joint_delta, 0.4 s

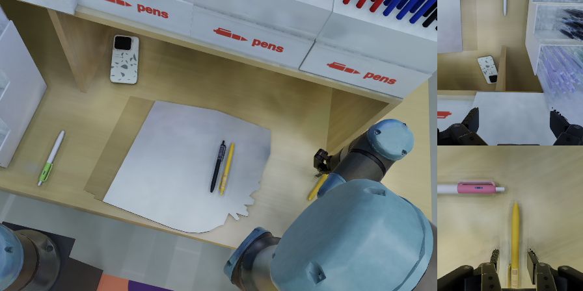R joints 60 -96 148 -149 -90 -2, 343 -354 28, 9 -4 -100, 48 87 0, 37. L joints 73 -126 112 -104 -82 -14, 382 348 423, 48 -1 -88, 4 100 0, 87. Camera 0 0 866, 40 -7 -91, 17 -97 15

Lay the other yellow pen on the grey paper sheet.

R500524508468500499496 L500500500500500500501
